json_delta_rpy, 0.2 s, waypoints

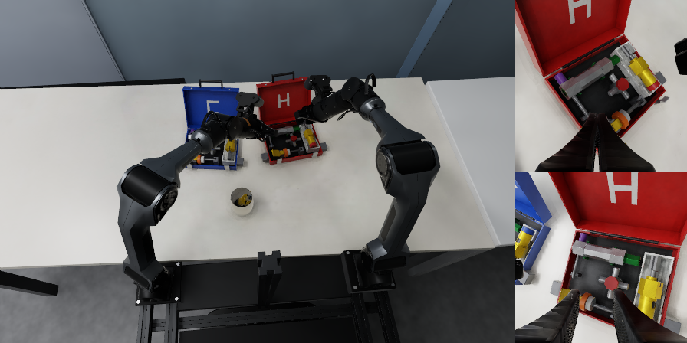R 431 -152 147, 27 46 -85, 34 -87 -36, 30. L 413 -27 127, 40 -55 -74, -49 -81 33, 0. Camera -153 26 922, 47 -3 -88, -5 -100 0

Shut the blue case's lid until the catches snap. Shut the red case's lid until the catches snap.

{"right": {"position": {"x": 34.9, "y": 8.9, "z": 29.0}, "rotation": {"roll": -20.3, "pitch": -14.8, "yaw": 22.0}, "grip": 0.28}, "left": {"position": {"x": 35.1, "y": 54.4, "z": 39.4}, "rotation": {"roll": 20.2, "pitch": -13.2, "yaw": -17.2}}}
